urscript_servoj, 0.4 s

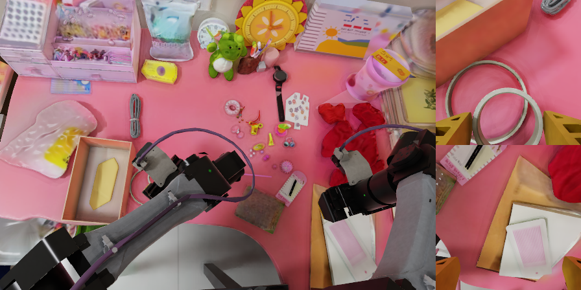R joints -41 99 81 -76 5 -54, 213 -427 131, -11 -1 -99, 22 -98 -1, 79. L joints -54 125 94 -70 -31 -107, 289 -30 60, 33 43 -84, 77 -64 -3, 50. Camera 169 -63 755, 27 -14 -95, -4 -99 14
servoj([-0.7230, 1.7330, 1.4204, -1.3322, 0.0827, -0.9404]) # right
rq_move(39) # right
servoj([-0.9367, 2.1783, 1.6451, -1.2206, -0.5420, -1.8624]) # left
rq_move(119) # left

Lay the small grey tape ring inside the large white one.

servoj([-0.6844, 1.6906, 1.4704, -1.3705, 0.0058, -0.8715]) # right
rq_move(37) # right
servoj([-0.9288, 2.1157, 1.5374, -1.1908, -0.5280, -1.9258]) # left
rq_move(127) # left
